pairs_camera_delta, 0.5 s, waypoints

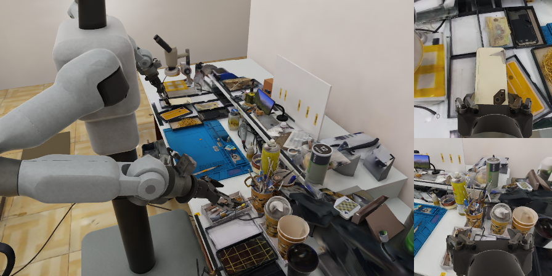R 72 168 889, 68 25 69, 55 46 -70, 89. L -218 -208 1716, 43 70 57, 19 55 -81, 79. Camera 852, -1 -82 -57

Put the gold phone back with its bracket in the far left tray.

L: position x=-26 y=-16 z=+44 rotation rx=+0.2 ry=-6.3 rz=-4.3 grip=-14
